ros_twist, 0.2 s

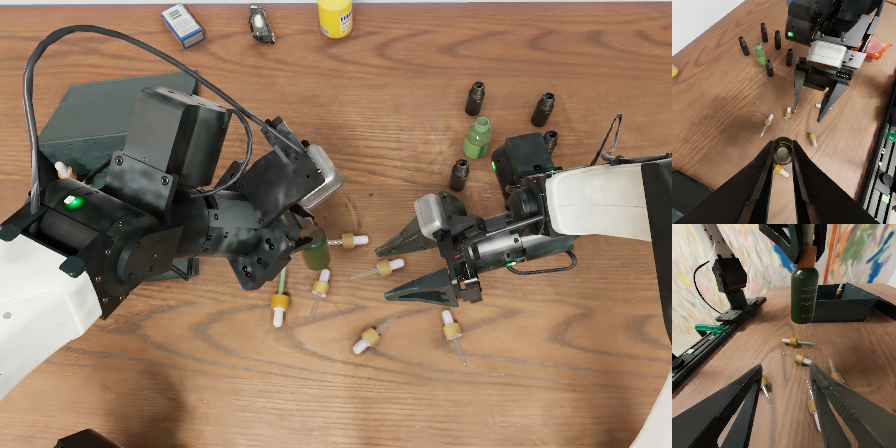R 248 -23 97, -21 95 -25, 98 20 -6, 50. L 255 63 190, 34 -59 -73, -85 -53 3, 18. Camera 6 -4 711, 44 7 -90, 5 -100 -5

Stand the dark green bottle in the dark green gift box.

right_twist: {linear: {x: 0.024, y: -0.134, z: 0.006}, angular: {x: 0.00, y: 0.01, z: -0.34}}
right_gripper: {position: 0.051}
left_twist: {linear: {x: 0.022, y: 0.207, z: 0.052}, angular: {x: 0.06, y: -0.02, z: 1.13}}
left_gripper: {position: 0.004}
